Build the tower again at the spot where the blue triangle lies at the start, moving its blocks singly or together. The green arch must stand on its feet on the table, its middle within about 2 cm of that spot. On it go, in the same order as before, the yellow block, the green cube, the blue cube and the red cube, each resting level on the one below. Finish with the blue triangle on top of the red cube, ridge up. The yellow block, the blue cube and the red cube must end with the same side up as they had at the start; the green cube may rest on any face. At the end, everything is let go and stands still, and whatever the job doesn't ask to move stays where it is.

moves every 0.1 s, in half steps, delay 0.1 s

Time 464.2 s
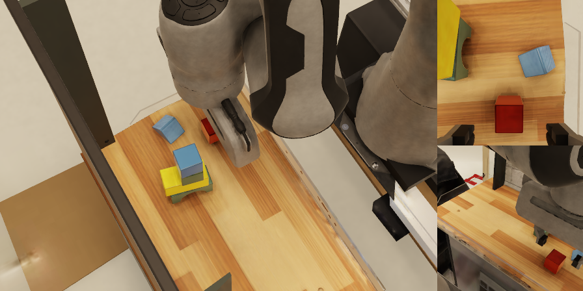C567 R499703347506600503454500589062e529550345

R502500498
hold
hold
hold
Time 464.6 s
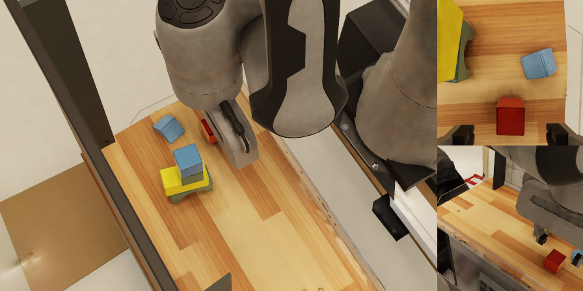C567 R498703346507600503453500588062e529550345

hold
hold
R500516500
R500534500500498502500
R500546500
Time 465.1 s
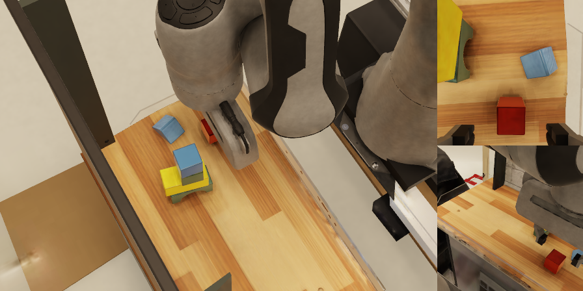C567 R499704346507600503454500589062e529550345

R500558500
R500554500
R498546498
R497534496
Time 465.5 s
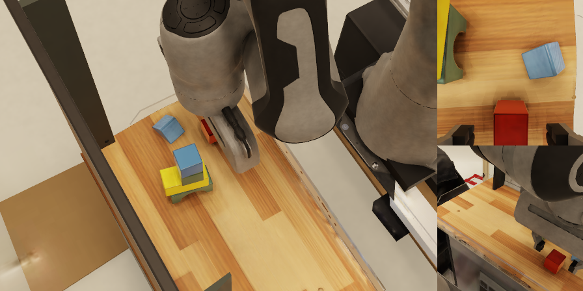C567 R499708347507600504454500589062e522554344

R495522495
R497514495498500502495
R497510495498500502495
R497508496498500502494
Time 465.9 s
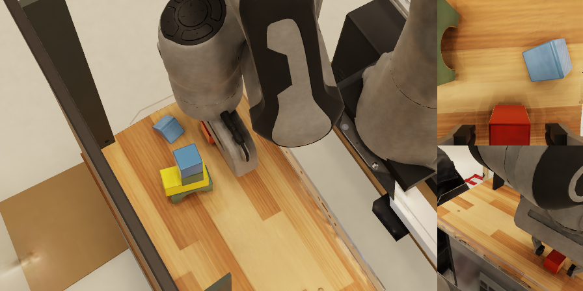C567 R499711347508600504453500589057e519556343

R497508496498500502494
R500508498498500502495
R500508500500500500494
R500506502500500500494
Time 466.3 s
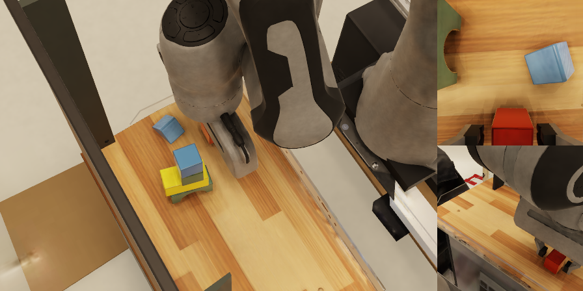C567 R499711346507600503453500588045e518557343

R500504500500500500495
R498500500500500500495
R504472499500500500494
R510446500500500500495
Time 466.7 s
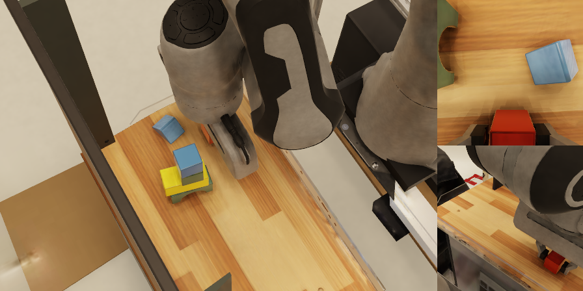C567 R499712346507600503453500588037e518557343

R505400495500500500495
R500358492500500500494
R492322483498500502495
R492304471497502505495
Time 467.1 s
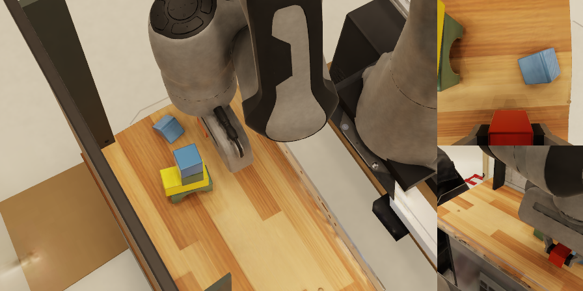C567 R496705347509600505453500589029e528551345

R496302460495502505507
R499308453493502506500
R501322447493502504500
R497332437492504502500
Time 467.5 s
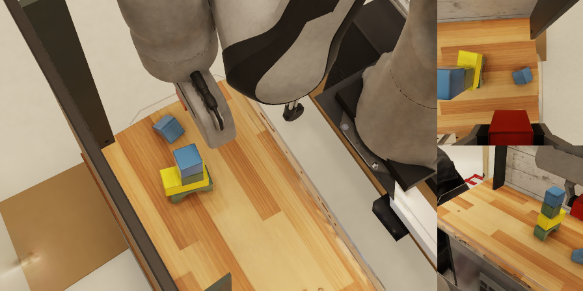C567 R491678344508600505455499589029e562542352

R497378413494508501500e617516523
R498422392494512499500e552508506
R510510398493512497500
R521582414494512493500
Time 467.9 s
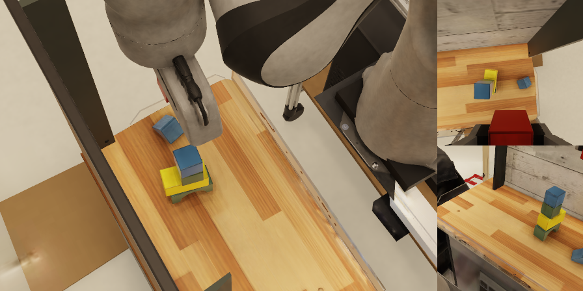C567 R487660334504600505459497591029e579543355

R524626440494510493500
R524650456496508491500
R523616471496506491500
R518572478496504491500
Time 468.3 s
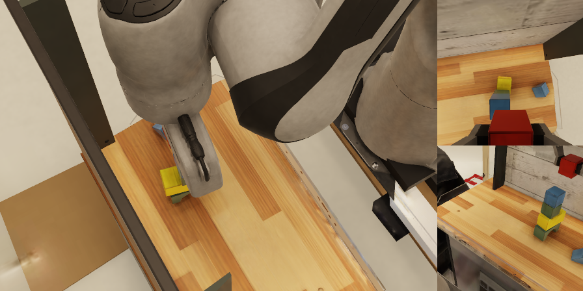C567 R488675327504600504462497592029e566541350

R513528483497504495500
R507500482495504497500
R505488483494504499500
R509490484494502499500
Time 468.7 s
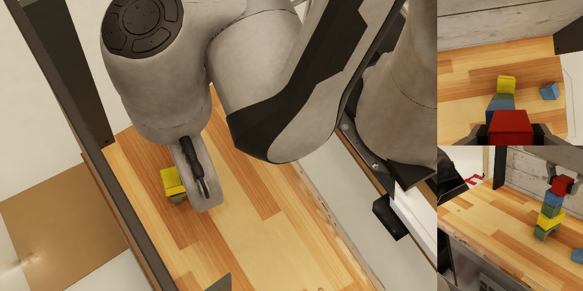C567 R489682326506600505463498593029e555542346

R512490487
R511490494
R508490498
R507492505
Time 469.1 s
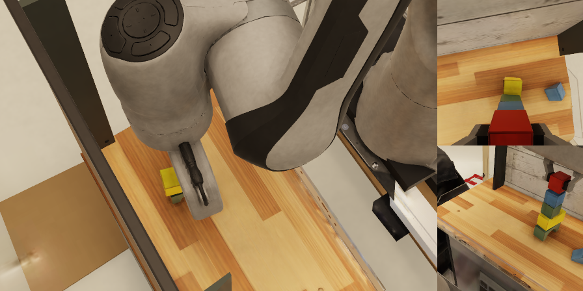C567 R489682324507600503464500593029e555542346

R507494507
R507498507
R506500507
R503502505
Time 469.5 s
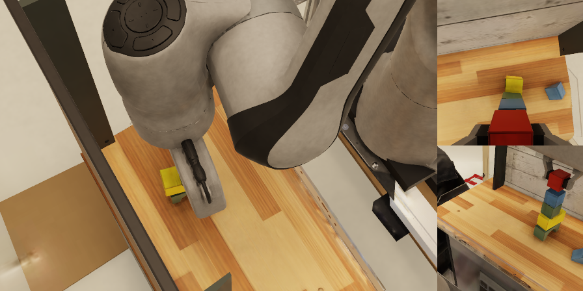C567 R490681324507600502463500593029e557542346

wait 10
R496506501
R496512501
R496514501
R496516501
R496516501
R496516501
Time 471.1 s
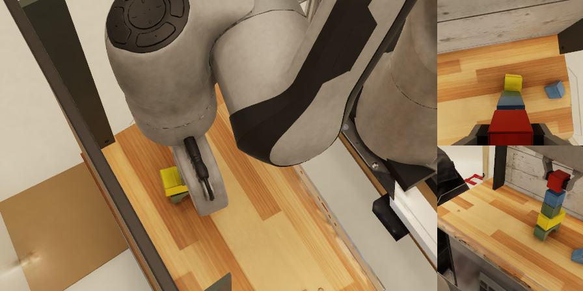C567 R490681324507600502463500593029e558541347

R496516501
R496516501
R500490502502500498540
R500462502502500498540
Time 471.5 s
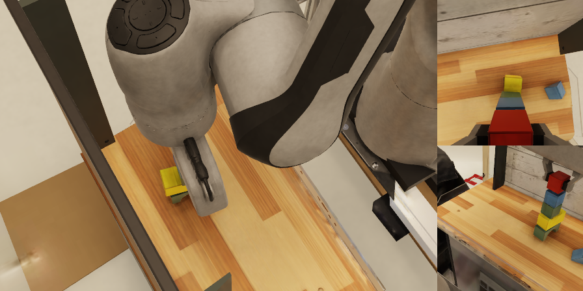C567 R490682324506600502463500593033e557542347

R500414512500512498540
R500372522499524496520
R501360536498544498511
R505366544498560500508
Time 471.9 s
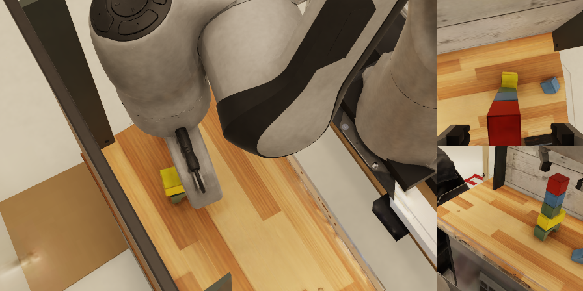C567 R489675326510599502468501595070e563541349

R508402547498570502508
R508436547500574502508
R503474546502576502495
R501500545504578501495
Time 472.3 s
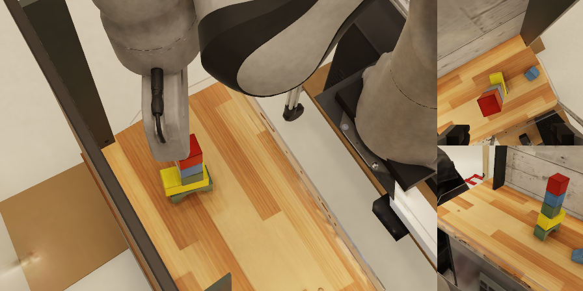C567 R488662333509600498499502600070e578542353

R496530542507578503495
R490552539507576507494
R485586536508574509494
R482612532509570506495
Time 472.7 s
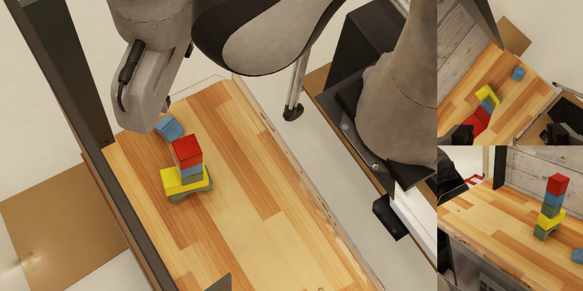C567 R486665341505600497536501593061e575542351

R480630524507560505500
R481638518507552503500
R482640512506542501500
R483640508504534499500
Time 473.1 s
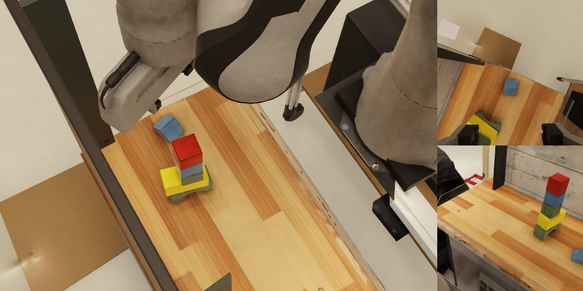C567 R484682346499600499561501579054e556542348

R482636502504524499500
R479634498504520499500
R478598494502514500500
R482562491502508498500
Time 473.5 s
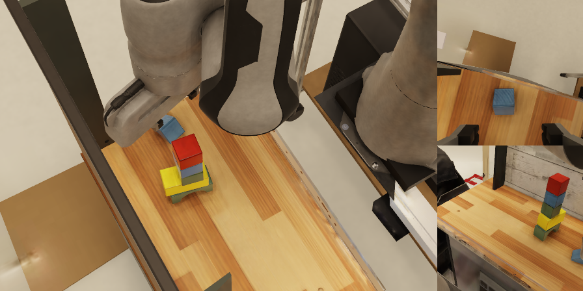C567 R484701348498600501570500571054e530549347

R482528489
R481502488
R483490487
R487488486
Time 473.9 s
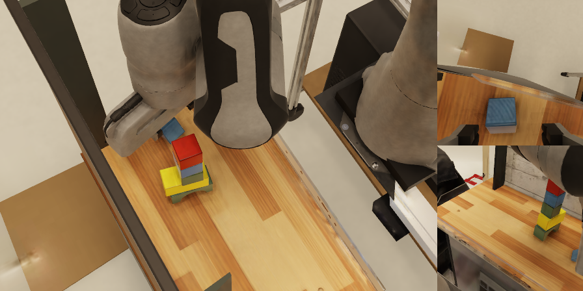C567 R483707348500600502571499570054e520555346

R493490487
R498490488
R501492494
R502492498
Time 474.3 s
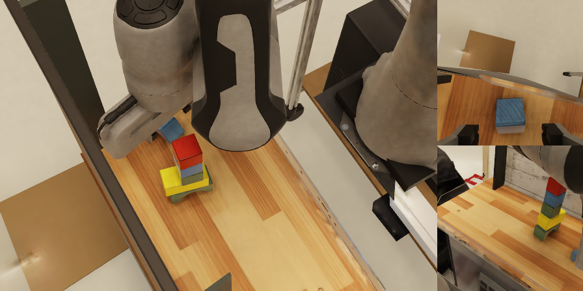C567 R481707347499600502572500569054e520555346

R502494502
R502494502
R503496504
R503498504
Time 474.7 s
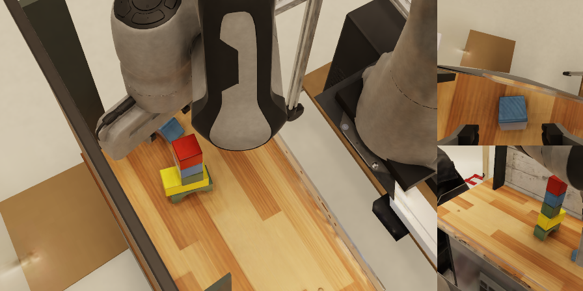C567 R481706346499600502572499569054e521555345

R505500503
R505502503
R505502503
R505502503
hold
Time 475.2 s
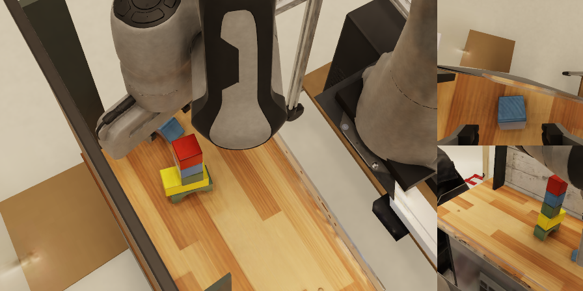C567 R481706347499600502572499569054e521554346

hold
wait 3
R496514501
R496528501
R496538501
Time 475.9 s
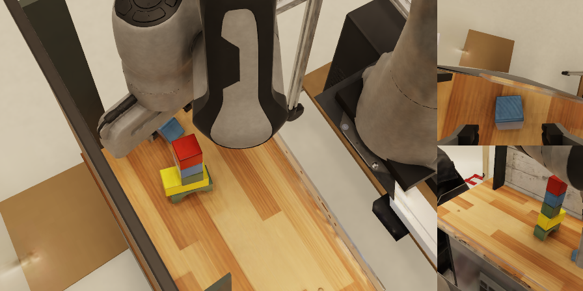C567 R482706347500600502572499569054e521555346

R496548501
R496548501
R494544499
R489536498
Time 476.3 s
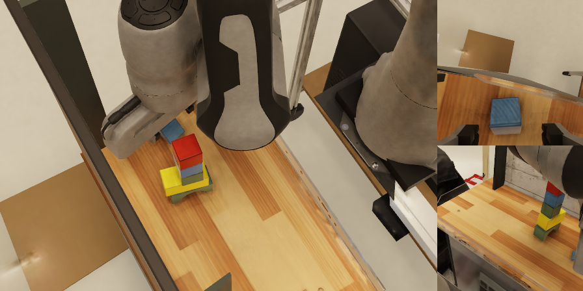C567 R483709348499600502572499569054e518556346

R485528497
R485524497498498502495
R487522497498498502495
R489520496498498500495
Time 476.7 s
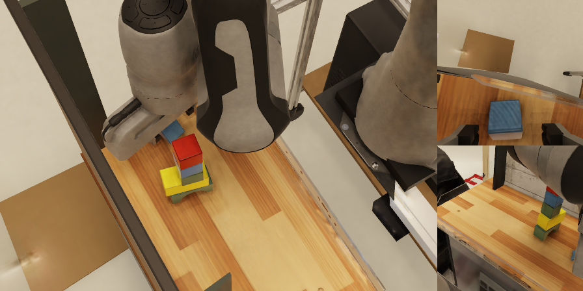C567 R482710348499600502572500569051e516558346

R493518497500498500495
R496510499500498500495
R498504500500498500495
R506470501500498500495
